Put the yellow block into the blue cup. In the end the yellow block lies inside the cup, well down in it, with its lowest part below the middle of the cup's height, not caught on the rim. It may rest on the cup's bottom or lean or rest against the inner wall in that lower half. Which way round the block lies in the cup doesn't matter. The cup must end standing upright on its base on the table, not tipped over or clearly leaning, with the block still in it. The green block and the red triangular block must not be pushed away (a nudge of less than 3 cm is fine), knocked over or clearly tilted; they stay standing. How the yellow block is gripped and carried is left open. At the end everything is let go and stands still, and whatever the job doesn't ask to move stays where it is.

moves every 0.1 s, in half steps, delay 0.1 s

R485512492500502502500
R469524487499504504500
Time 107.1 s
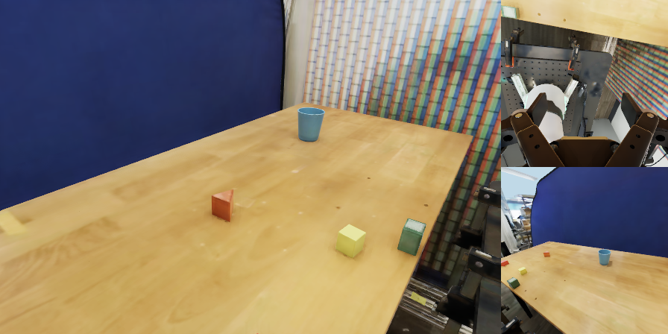C525 R601495374524596513543477587088e680423293

R448542478499508506500
R435554472497510509500
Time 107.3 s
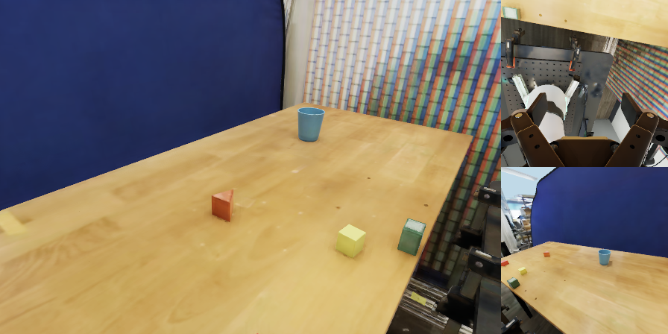C525 R600496373524596513544478587088e680423294

R428562469497512509500
R428566469497514509500
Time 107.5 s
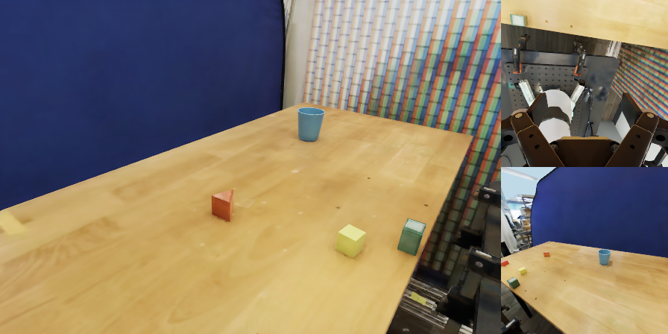C525 R595500371522597512546479586088e678421295

R428568469497514509500
R430568469497514509500
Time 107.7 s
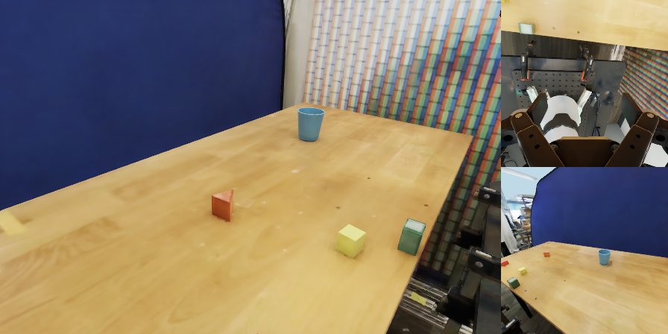C525 R590505369521597511548481585088e676419297

R430568469495514509500
R432568468496514511500
